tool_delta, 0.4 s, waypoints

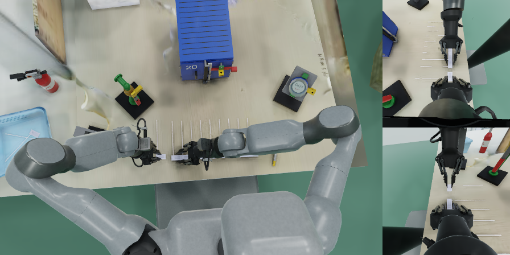R -59 1480 181, -64 77 -8, -6 6 100, 32. L -129 1450 181, 37 93 -3, 6 -6 -100, 19. Camera 1492, 0 98 20, 100 0 0

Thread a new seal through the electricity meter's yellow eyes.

R501501479500500500501 L509501482500500500481
